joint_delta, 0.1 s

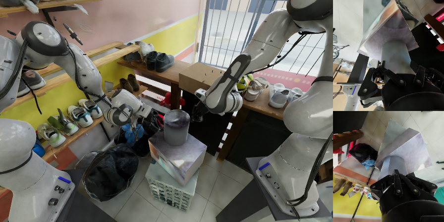R joints -11 36 38 -152 -1 194 -75, 365 -180 -35, 7 41 -91, -100 -3 -9, 0. L joints 0 56 -37 -132 21 199 49, 355 10 -56, 1 -63 -78, 100 2 0, 88. Camera -235 0 624, 73 -3 -69, -6 -100 -2

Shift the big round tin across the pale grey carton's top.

R496503499500500499500501 L503507493513501487497501
